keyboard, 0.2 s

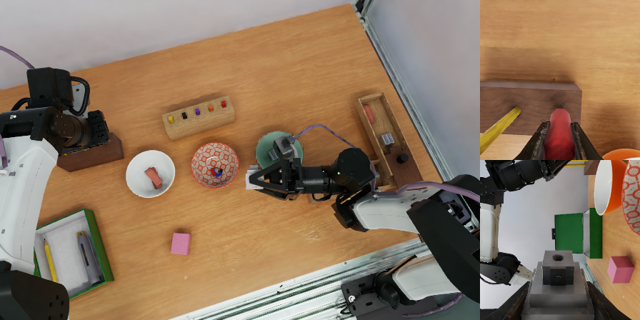R 31 611 151, -100 1 -3, 1 100 -2, 36. L -327 644 270, -12 93 35, 95 1 30, 16. Camera 759, 0 95 31, 100 0 0

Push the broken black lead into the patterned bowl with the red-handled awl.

R> x11 L> r1 z18
